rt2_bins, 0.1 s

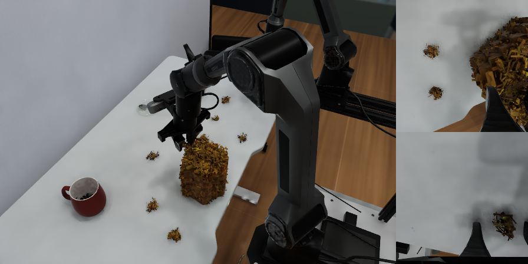R 213 -375 16, -14 6 -99, 21 -97 -8, 53. L 306 146 203, 7 -3 -100, -46 -89 -1, 29. Camera 39 618 780, 31 -64 -71, -90 -43 0

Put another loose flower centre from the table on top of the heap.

0 128 128 128 128 128 128 122 126 127 127 128 128 126 246
